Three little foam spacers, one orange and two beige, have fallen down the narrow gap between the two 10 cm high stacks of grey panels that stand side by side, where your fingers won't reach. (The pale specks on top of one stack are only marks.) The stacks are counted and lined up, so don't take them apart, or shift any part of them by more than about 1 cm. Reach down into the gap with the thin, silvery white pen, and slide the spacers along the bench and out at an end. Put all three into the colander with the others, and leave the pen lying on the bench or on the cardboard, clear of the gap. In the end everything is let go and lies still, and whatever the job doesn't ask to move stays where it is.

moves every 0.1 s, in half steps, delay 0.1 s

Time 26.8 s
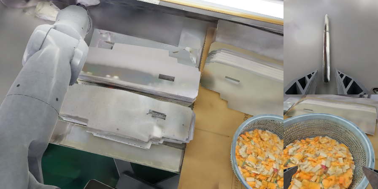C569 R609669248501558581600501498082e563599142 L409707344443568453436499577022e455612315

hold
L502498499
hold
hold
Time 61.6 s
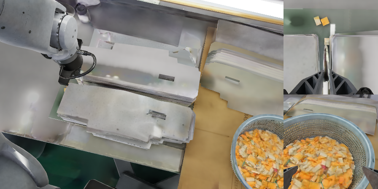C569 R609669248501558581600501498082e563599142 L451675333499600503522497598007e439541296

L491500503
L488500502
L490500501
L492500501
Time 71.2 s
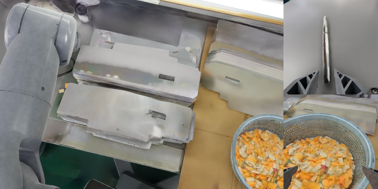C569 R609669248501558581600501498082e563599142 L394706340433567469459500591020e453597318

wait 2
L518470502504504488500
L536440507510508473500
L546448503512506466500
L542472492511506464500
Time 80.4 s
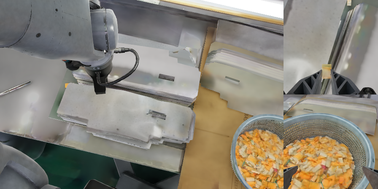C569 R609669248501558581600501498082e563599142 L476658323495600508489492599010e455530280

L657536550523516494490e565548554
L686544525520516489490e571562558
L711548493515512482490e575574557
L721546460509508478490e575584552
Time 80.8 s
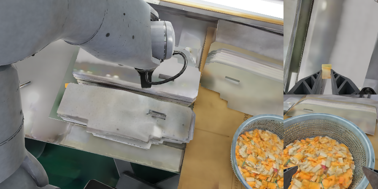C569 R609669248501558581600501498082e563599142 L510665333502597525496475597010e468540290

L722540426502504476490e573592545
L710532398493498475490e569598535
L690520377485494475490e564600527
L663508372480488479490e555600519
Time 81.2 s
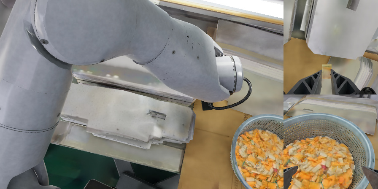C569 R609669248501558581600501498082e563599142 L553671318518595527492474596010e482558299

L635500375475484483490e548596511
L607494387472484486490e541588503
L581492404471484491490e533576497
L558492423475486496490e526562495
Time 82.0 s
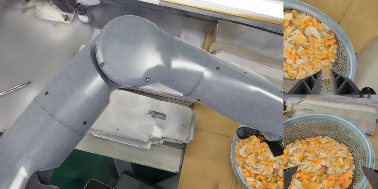C569 R609669248501558581600501498082e563599142 L585669286526596505473503596010e495584300

hold
hold
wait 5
L508522491501500496490
L517542481501500491490
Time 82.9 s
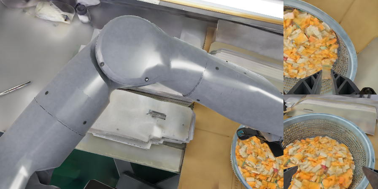C569 R609669248501558581600501498082e563599142 L585669285527596505472503596010e495584300

L515554469501502491490
L516554467501502491490
L507534478
L506528481501502497490
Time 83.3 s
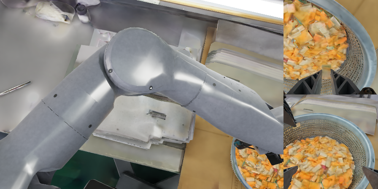C569 R609669248501558581600501498082e563599142 L589677282534594506472504596010e496591299

L514530485502502493490e502538495
L510534480e502544495
L506520485
L508514491501500496490
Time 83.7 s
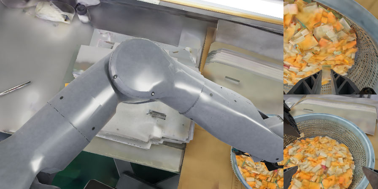C569 R609669248501558581600501498082e563599142 L591684279537593506473505596010e497597298

L509514489
L504518486
L505514490501500497490e499526496
L504512492e494528500
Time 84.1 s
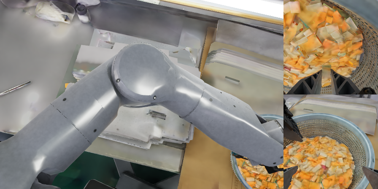C569 R609669248501558581600501498082e563599142 L592686277539592506473505596010e498599297

L503510490
L502508495499502498490
L504508494
L502510493
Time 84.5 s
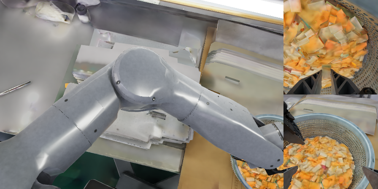C569 R609669248501558581600501498082e563599142 L593688276541591507473505596010e497604297

L503506497e496518499
L501502497e496516501
hold
hold
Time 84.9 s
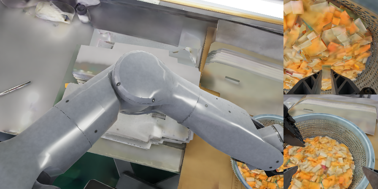C569 R609669248501558581600501498082e563599142 L593689276541591507473505596010e497606296

hold
hold
L499500498499500498515
L499500498499500498515
L500500500500500500511
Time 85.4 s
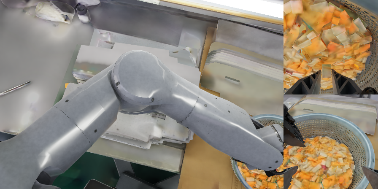C569 R609669248501558581600501498082e563599142 L593689276541591507473505596018e497606297

hold
hold
hold
L492464503501502497500
L486428507503504497500
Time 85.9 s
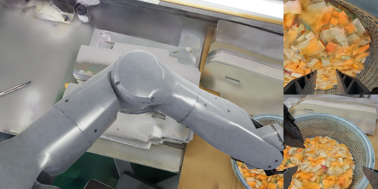C569 R609669248501558581600501498082e563599142 L593689276541591507473505596024e497606297

L463426528508510491500
L442440539512514485500
L427450546514514487500
L426450542513516487500
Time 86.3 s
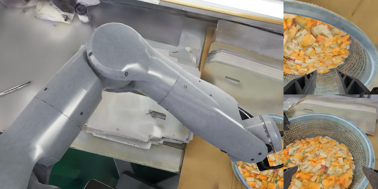C569 R609669248501558581600501498082e563599142 L584675280548587509482501598024e485597307

L428450542513518487500
L427452546513516487500
L426452544513514487500
L426450544513514487500
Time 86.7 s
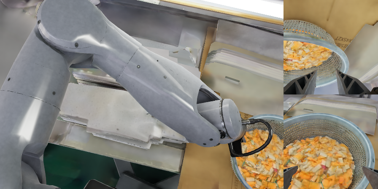C569 R609669248501558581600501498082e563599142 L570664288558581509495493600024e467590315

L456470526508508493500
L483492512
hold
L499500504
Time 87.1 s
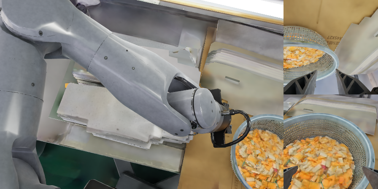C569 R609669248501558581600501498082e563599142 L563660291562578510499488599024e455586317

L499500504
L499500504
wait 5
L496502506e496498501
L488508521503500503500e492490501
L476516542508500504500e485480499
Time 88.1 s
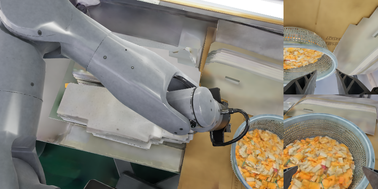C569 R609669248501558581600501498082e563599142 L562660293562578510499488599024e454585317

L463522564511498507500e476470498
L447526586512498511500e467462497
L432524604515498512500e458454493
L413522621515494514500e450450490
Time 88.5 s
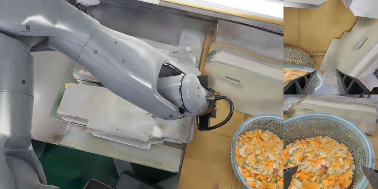C569 R609669248501558581600501498082e563599142 L554665307557581516501480598024e449579317

L396520627516494516500e445448483
L376516631515494518500e440446478
L356510630511492520500e433446472
L339504623509490520500e429450467
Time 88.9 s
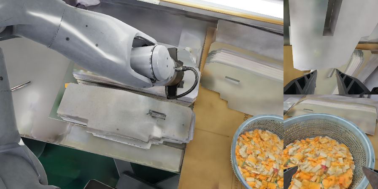C569 R609669248501558581600501498082e563599142 L531669331546585525502470596024e437568313

L326500609507488521500e426456462
L317498588501488521500e426462456
L313500566496486518500e425470454
L314502545493486515500e426478451
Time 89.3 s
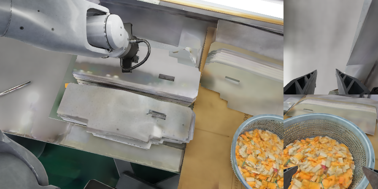C569 R609669248501558581600501498082e563599142 L500670350533590530501468595024e424560306

L320506518488486515500e430486450
L332510497486486513500e434494451
L349516478482488510500e439502453
L367520463479490507500e445508458
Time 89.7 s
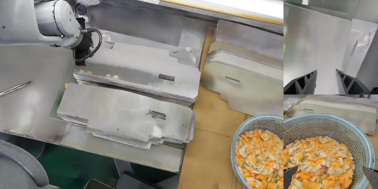C569 R609669248501558581600501498082e563599142 L462672354519595524496476597024e410557296

L384522453479492505500e451510462
L407524450480492505500e459512466
L426522451484494503500e467514471
L445518456485496501500e473512477
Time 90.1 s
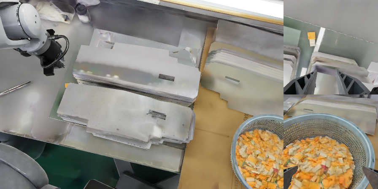C569 R609669248501558581600501498082e563599142 L436678343512599508492493599024e399559288

L463514466487496500500e482510485
L481508481494498500500e490506491
L494502494e496502495
hold
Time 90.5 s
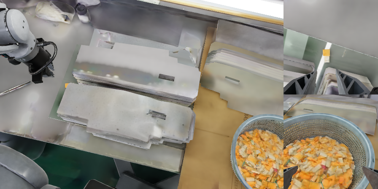C569 R609669248501558581600501498082e563599142 L429680337512599502490499599024e396561285

hold
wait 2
L502506499e501504504
L507522502e503512514
L510542505500502500500e507526527
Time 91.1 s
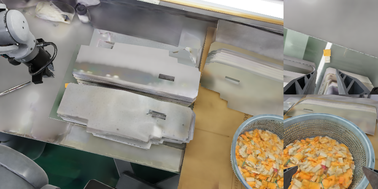C569 R609669248501558581600501498082e563599142 L429681337512599502490500599024e396561285

L511560502e508536535
L511570501e509544537
L509574495e507548533
L504568492e505546526
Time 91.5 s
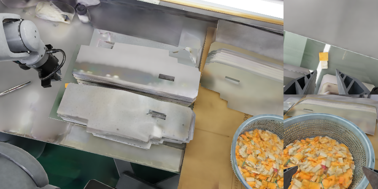C569 R609669248501558581600501498082e563599142 L431693339512599502491499600024e397569292

L501556489e502540518
L500536494e501526510
L501516496e501512504
hold
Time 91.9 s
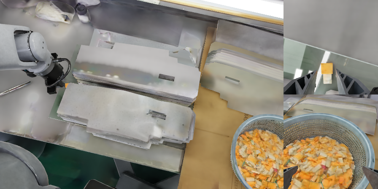C569 R609669248501558581600501498082e563599142 L432702337512599501491500600024e398576295

hold
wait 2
L501504502
L501508502
L500510500
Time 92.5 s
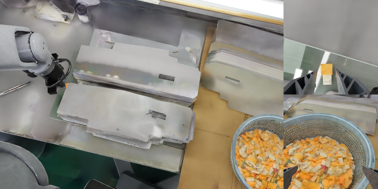C569 R609669248501558581600501498082e563599142 L432703337512599501491500600024e398576296

L500506500
L500506500
L503508501
L503508501
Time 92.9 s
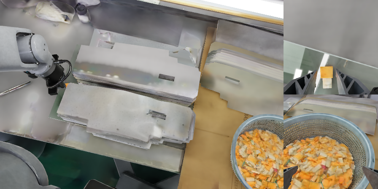C569 R609669248501558581600501498082e563599142 L432704337512599502491500600024e398577296

L501504502
hold
hold
hold
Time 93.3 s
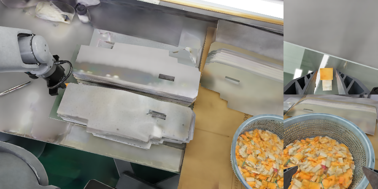C569 R609669248501558581600501498082e563599142 L432706337512599501491500600024e399578297

L500500500500498500476
L502500499500498500476
L500500500500500500485
L502500499500500500485
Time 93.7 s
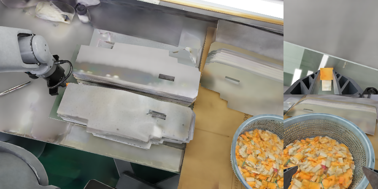C569 R609669248501558581600501498082e563599142 L432706337512599502490500599015e399578297

L500500500500500500485
L493458498
L487416498499500503490
L494396506
L498392505503498503490
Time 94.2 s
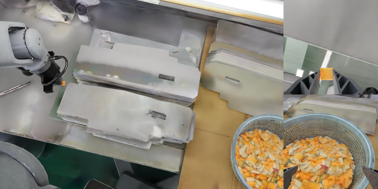C569 R609669248501558581600501498082e563599142 L430695336511599500490501599015e397571292

L520402491502498506490
L544412481503500508490
L556436472500500506490
L559456474502500506490
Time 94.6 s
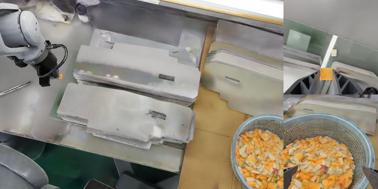C569 R609669248501558581600501498082e563599142 L435677333506600500488500599015e398559286

L555466477501502504490
L557466474499502504490
L557466474500500506490
L557468474
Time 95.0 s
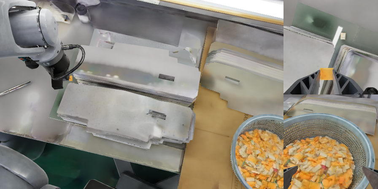C569 R609669248501558581600501498082e563599142 L447669328502600500487500599015e401554286

L557468474499502504490
L554468473500500506490e546462512
L550470474e556452508
L527482486
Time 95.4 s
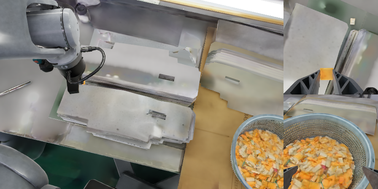C569 R609669248501558581600501498082e563599142 L457664323500600500486500599015e405551287

L522486490499502504490
L525486487e547466501
L526486489501500504490e554458496
L514488493502500506490
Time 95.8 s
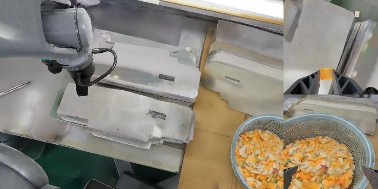C569 R609669248501558581600501498082e563599142 L464660319499600499487501599015e413544288

L514490493
L513492494e535474492
L509494495e543470489
L501494497
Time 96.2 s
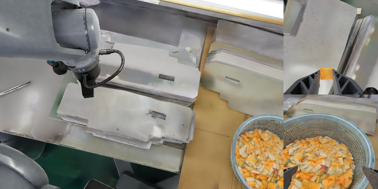C569 R609669248501558581600501498082e563599142 L467658318497600499486500599015e420540287

L505496496499500504490
L507494496
L508494497e526484491
L506496498e528482490
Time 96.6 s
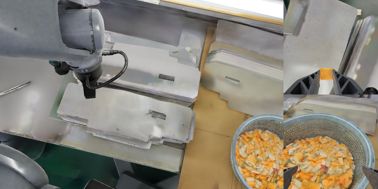C569 R609669248501558581600501498082e563599142 L469657317495600499487500599015e425537286

hold
hold
hold
hold
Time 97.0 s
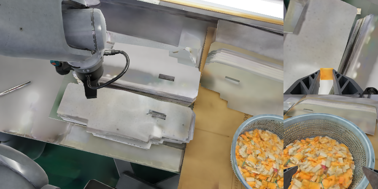C569 R609669248501558581600501498082e563599142 L469656317495600500487500599015e429535285

L509500508502500499490e506500504
L532504525508504499490e524502515
L568510549516510499490e553506530
L608516556521514495490e576514544
L650526548524516490490e596528552
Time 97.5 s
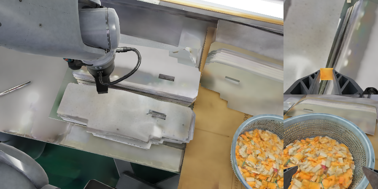C569 R609669248501558581600501498082e563599142 L479657324496600508490491599015e436536289

L688536524520520485490e611544557
L721546485514520480490e621562558
L741552438508516474490e625580550
L742552391498512469490e622592541
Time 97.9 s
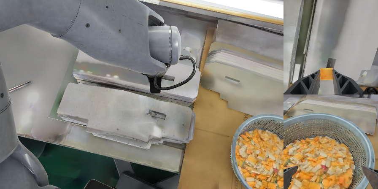C569 R609669248501558581600501498082e563599142 L519664327511597523498477597015e457546299

L726544357489506468490e613600527
L698530337481498470490e600602514
L663516334476494474490e584596503
L623506352476492481490e566582494
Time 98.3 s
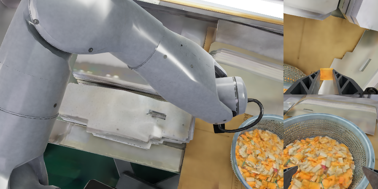C569 R609669248501558581600501498082e563599142 L558671304530594518496483598015e478563305

L583500385479492488490e548564492
L547496429485496493490e528538495
L522498471494498496490e509516497
L505500496
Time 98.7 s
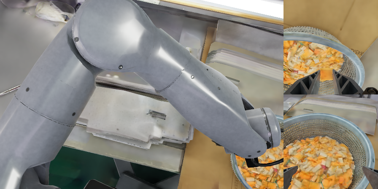C569 R609669248501558581600501498082e563599142 L577671280539592506490497599015e488576303

hold
hold
hold
L513510495e508516499
L539536484e528556490
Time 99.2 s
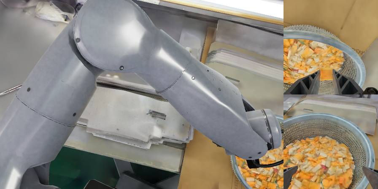C569 R609669248501558581600501498082e563599142 L578671280539592507489497599015e489578303

L562568466500502500490e547598477
L567586449e553618463
L557580444e546610455
L536554458494498502490e527574463
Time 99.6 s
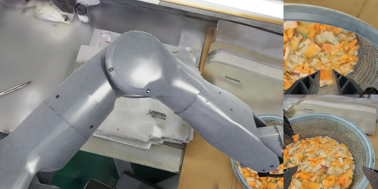C569 R609669248501558581600501498082e563599142 L589684274540591508490496599015e497594298

L514524478e511532483
L503506497
hold
hold
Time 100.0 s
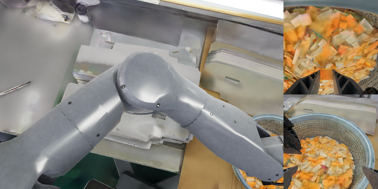C569 R609669248501558581600501498082e563599142 L592689270539592506489498599015e500602295

hold
hold
hold
L500500500500500500514
L500500500500500500507
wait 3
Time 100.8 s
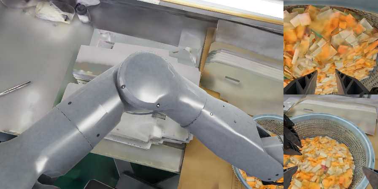C569 R609669248501558581600501498082e563599142 L593689270539592506489498599022e499602295

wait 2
L493464504501500497500
L486430507502500495500
L464426525504502486500
L443442537505504479500
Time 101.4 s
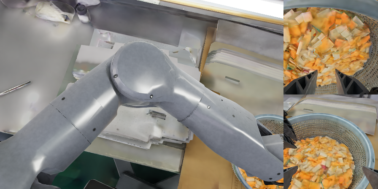C569 R609669248501558581600501498082e563599142 L590681271542590507490497599022e495598299

L428450544505502479500e401482570
L427450540504502480500e400484560
L428452537503502478500
L429452539505502479500
